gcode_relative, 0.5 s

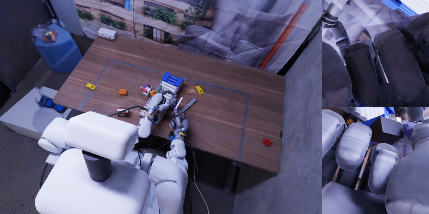R 456 -104 133, 67 71 20, -46 19 87, 13, tips -45 -153 236, -44 -174 237, -19 -136 143, 4 -133 146, 21 -137 140. L 522 -76 150, 56 -72 -40, 81 57 12, 14, tips -77 154 214, -77 177 215, -35 142 113, -14 142 110, 7 145 107. Camera -170 -242 1221, 48 18 -86, 34 -94 0

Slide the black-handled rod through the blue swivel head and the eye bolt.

T1 G91 G1 X0.0 Y0.0 Z0.0 A0.0 B0.0 C0.0 S0.0
T2 G91 G1 X-0.2 Y-0.6 Z-1.9 A-0.2 B0.2 C-0.1 S0.0
